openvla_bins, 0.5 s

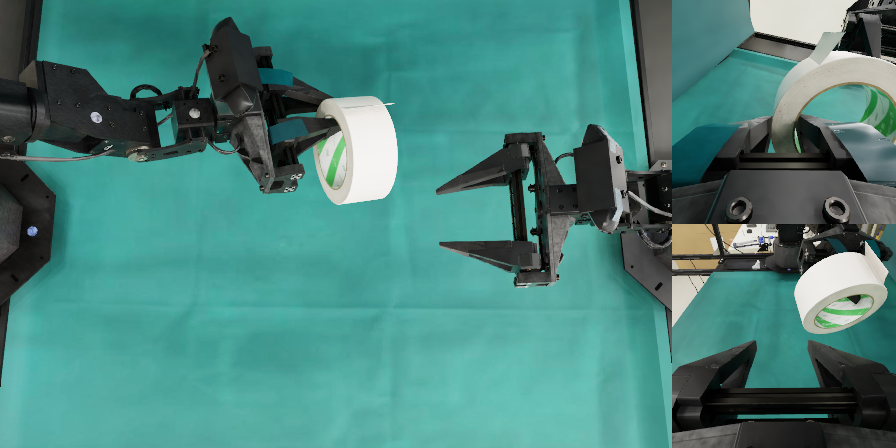R 117 -8 613, -98 7 21, -2 -98 21, 52. L -1 -120 649, 92 -15 36, 26 92 -30, 19. Camera 773, 2 -20 -98

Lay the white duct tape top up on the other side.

103 141 126 127 96 126 205 128 147 119 147 164 135 0
